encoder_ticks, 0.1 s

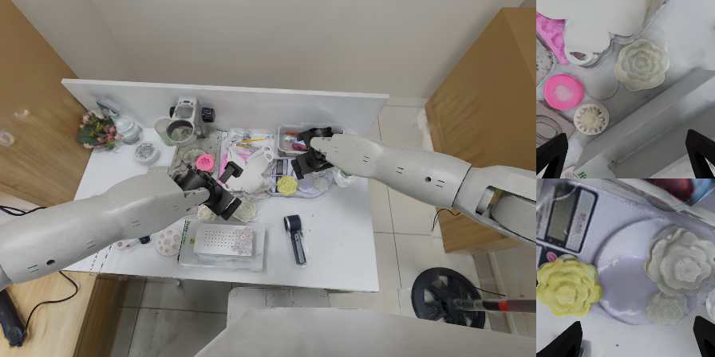R joints -48 -32 86 78 -105 -47 -44, 547 -83 117, 11 3 -99, 36 -93 1, 84. L joints 33 58 -75 -109 74 51 -23, 414 193 184, 18 -15 -97, -64 -77 0, 89. Torso joints -88. Base. Head 0 66. Camera 160 60 935, 40 0 -92, 1 -100 1
1503,1688,3030,2933,850,1519,1552,84,2421,2711,1192,804,2886,2630,1784,89,-88,0,0,2048,2048,2802

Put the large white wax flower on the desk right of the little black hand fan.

1508,1689,2989,2921,784,1554,1484,84,2421,2711,1192,804,2886,2630,1784,89,-88,0,0,2048,2048,2803
